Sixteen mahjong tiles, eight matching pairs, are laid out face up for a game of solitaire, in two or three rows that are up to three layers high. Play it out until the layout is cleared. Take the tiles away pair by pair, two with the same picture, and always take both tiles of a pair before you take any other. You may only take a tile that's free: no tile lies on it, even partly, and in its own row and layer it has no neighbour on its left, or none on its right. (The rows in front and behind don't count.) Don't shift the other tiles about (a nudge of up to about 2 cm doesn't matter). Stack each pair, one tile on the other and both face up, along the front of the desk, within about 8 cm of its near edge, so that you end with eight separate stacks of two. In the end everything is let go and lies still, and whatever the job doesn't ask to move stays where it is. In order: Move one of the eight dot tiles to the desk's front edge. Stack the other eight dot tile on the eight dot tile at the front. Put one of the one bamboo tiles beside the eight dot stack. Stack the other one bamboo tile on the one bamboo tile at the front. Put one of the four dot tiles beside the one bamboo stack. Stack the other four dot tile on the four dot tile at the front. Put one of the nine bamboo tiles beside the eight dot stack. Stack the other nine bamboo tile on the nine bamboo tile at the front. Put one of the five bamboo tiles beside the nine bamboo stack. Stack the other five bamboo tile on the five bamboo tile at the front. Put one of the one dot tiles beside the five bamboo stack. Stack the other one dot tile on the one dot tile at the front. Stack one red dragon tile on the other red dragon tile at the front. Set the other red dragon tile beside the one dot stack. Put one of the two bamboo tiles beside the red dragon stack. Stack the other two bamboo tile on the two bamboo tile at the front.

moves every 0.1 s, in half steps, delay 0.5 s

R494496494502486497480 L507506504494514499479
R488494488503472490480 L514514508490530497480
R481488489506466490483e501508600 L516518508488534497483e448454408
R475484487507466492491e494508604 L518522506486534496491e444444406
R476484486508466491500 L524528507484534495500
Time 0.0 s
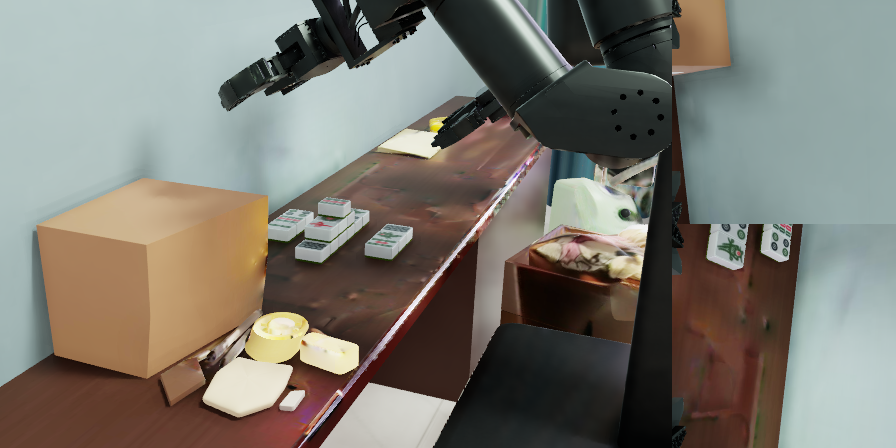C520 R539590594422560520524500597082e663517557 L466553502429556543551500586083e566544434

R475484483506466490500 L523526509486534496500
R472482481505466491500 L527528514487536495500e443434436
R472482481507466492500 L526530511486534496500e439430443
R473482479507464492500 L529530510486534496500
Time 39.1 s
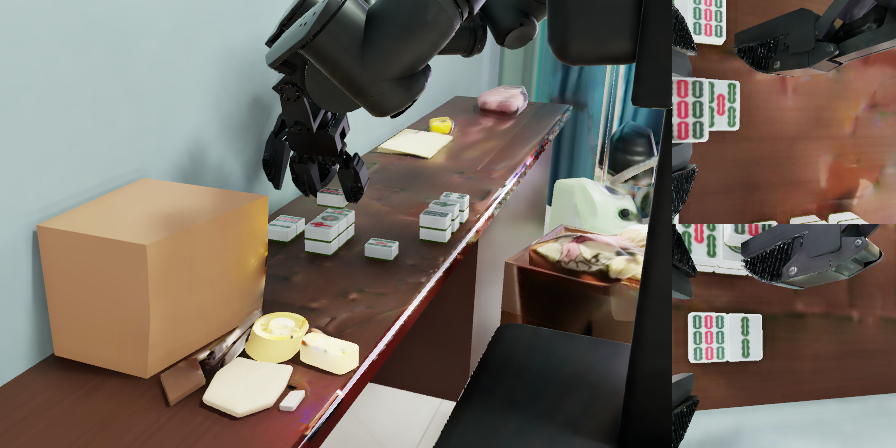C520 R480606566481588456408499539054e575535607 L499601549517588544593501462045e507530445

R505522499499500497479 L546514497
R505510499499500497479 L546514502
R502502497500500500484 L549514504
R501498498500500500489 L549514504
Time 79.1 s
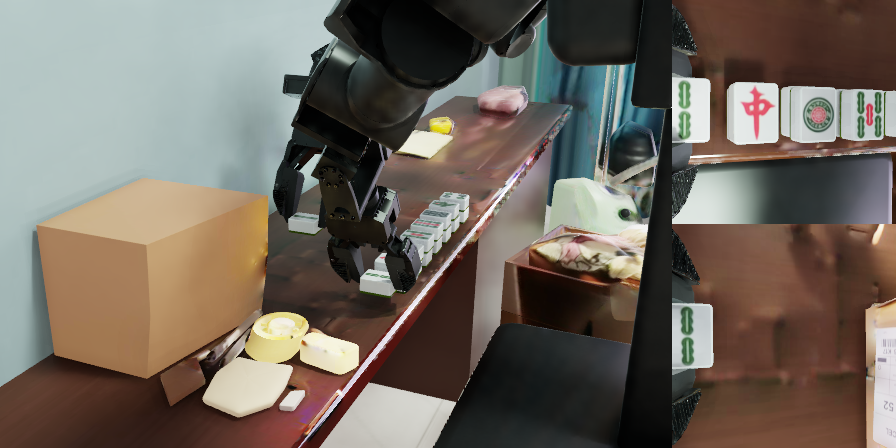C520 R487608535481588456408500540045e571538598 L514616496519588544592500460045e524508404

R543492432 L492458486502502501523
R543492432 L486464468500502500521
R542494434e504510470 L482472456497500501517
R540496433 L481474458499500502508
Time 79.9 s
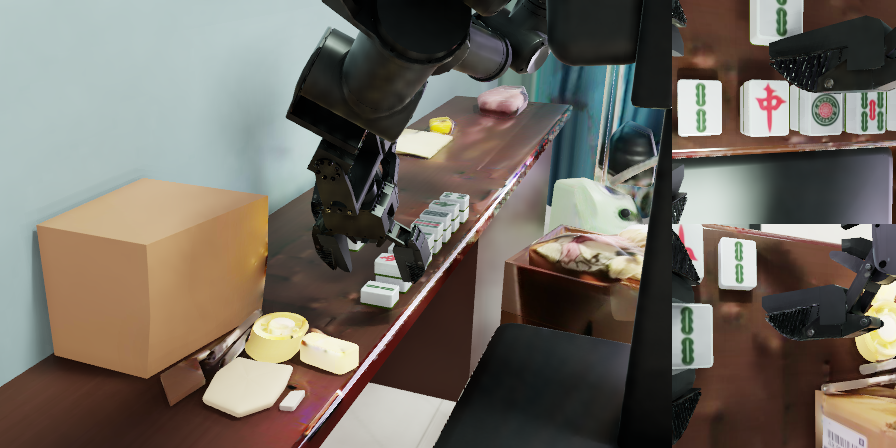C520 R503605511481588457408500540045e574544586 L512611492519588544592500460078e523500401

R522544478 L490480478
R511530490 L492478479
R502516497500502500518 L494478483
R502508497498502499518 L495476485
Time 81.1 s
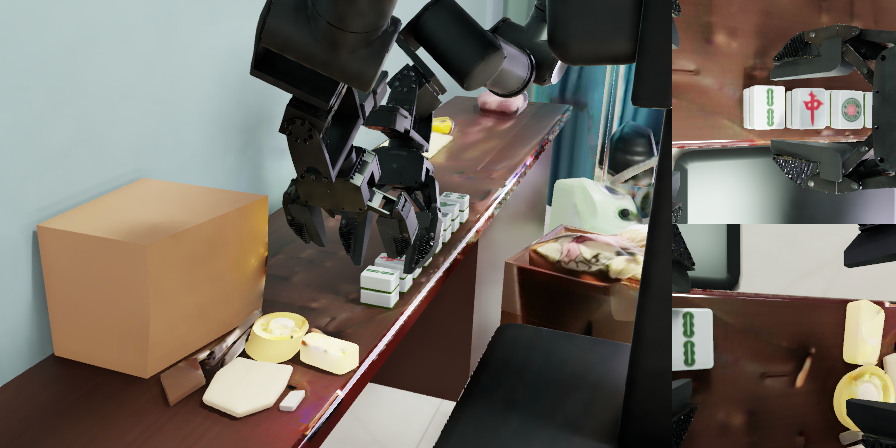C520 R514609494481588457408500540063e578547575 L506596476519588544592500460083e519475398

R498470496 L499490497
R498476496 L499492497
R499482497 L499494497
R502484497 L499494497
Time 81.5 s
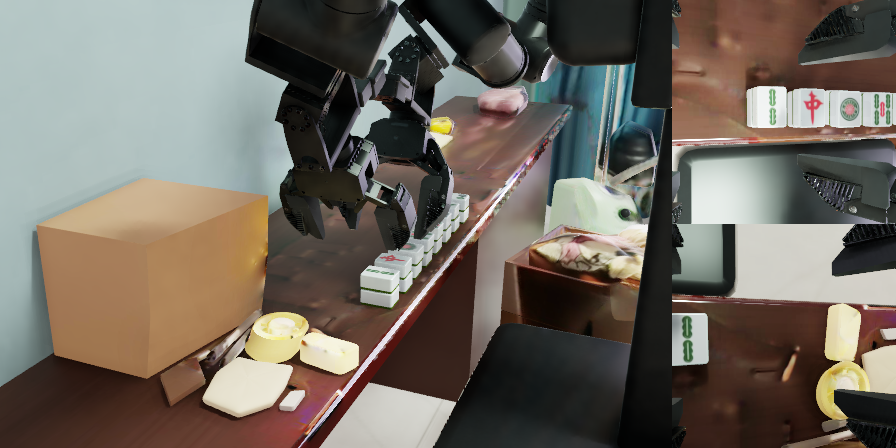C520 R514600494481588457409500541083e575546576 L505593475519588544591500460083e518470399

R506488494 L499494497
R509490493 L499492497
R505488496 L499492497
R506494494 L498496499
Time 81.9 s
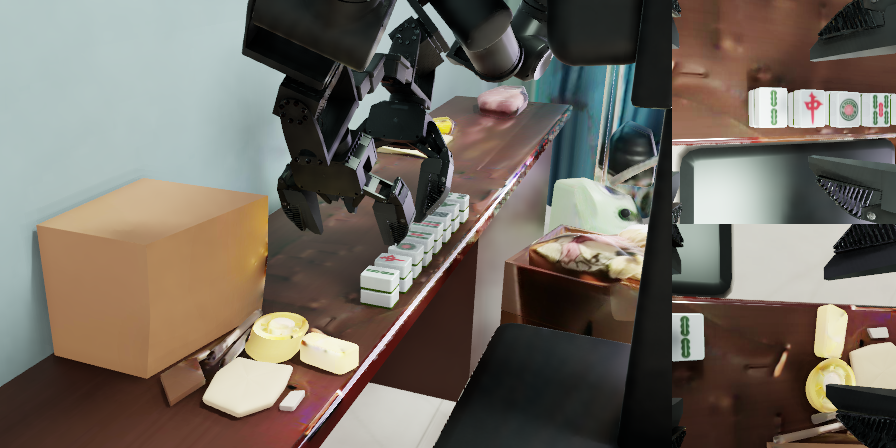C520 R513594495480588457409499541083e572545575 L505592474519588544591500460083e518467399

R505502496
R504502498
R504502498
hold
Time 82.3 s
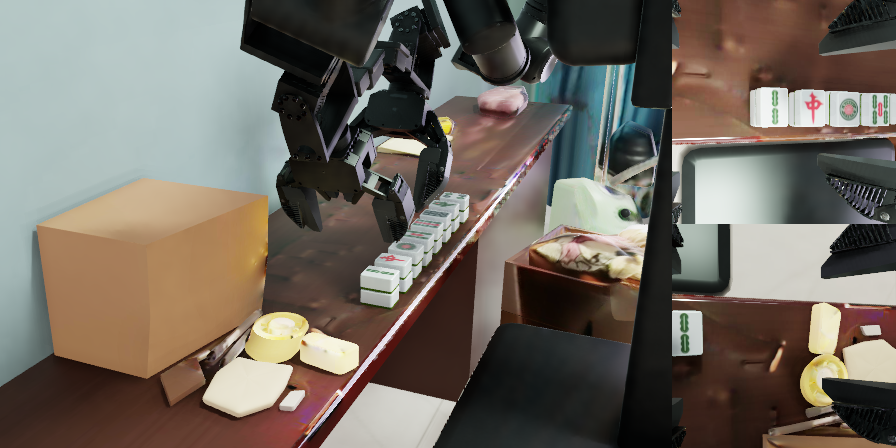C520 R513591495480588456409499541083e574546573 L504590473519588544591500460083e518466399

hold
hold
hold
hold
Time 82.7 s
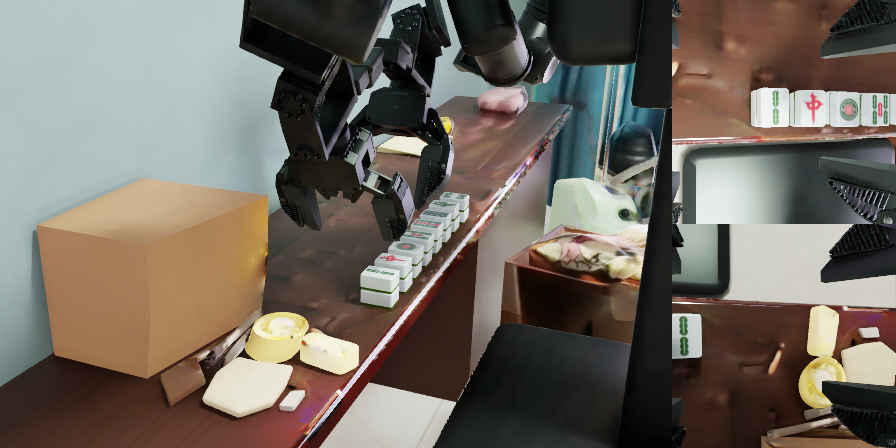C520 R513590494480588456409499540083e574546572 L504590473519588544591500460083e518465399

hold
hold
hold
hold
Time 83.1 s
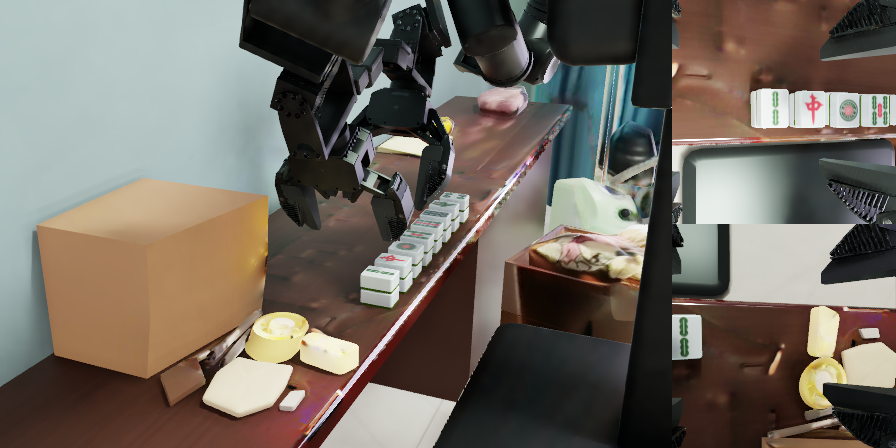C520 R513590494480588456409500541083e574546572 L504590473519588544591500460083e518465399

hold
hold
hold
hold
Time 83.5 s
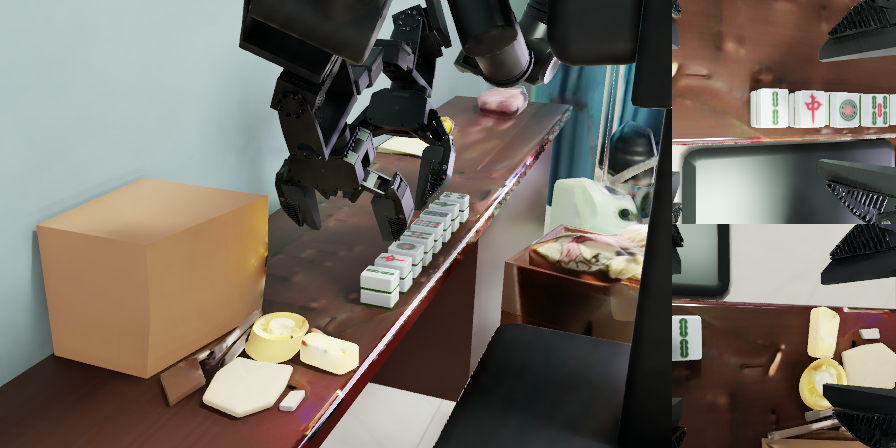C520 R513590494480588456409500541083e575546571 L504590473519588544591500460083e518465399

hold
hold
hold
hold
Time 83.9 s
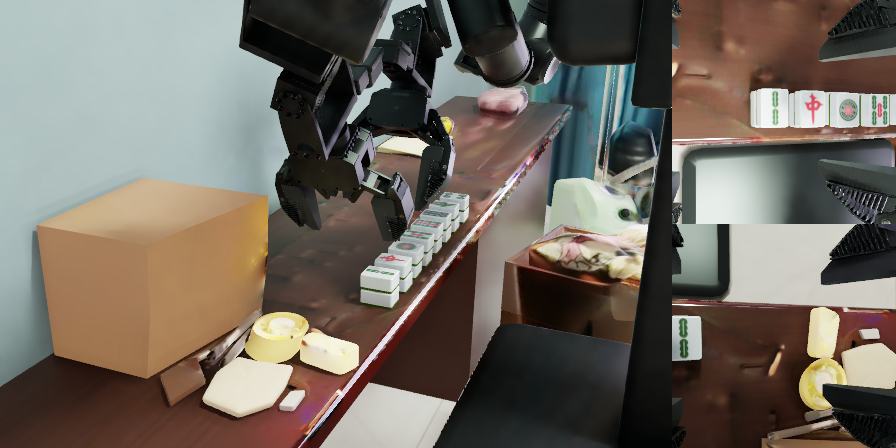C520 R513590494480588456409500541083e575546571 L504590473519588544591500460083e518465399

done
